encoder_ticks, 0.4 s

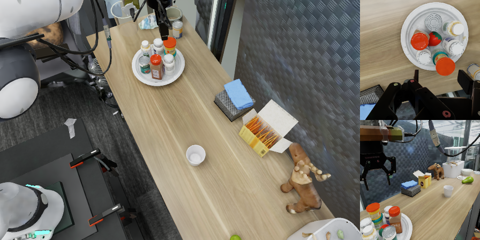R joints 14 26 19 -87 -11 113 50, 605 328 204, 3 -1 -100, 27 96 0, 69. Camera 376 -274 813, 19 40 -90, 90 -44 0
2202,2339,2265,1055,1920,3335,2618,69

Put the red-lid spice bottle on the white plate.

2201,2364,2268,1094,1929,3302,2600,69
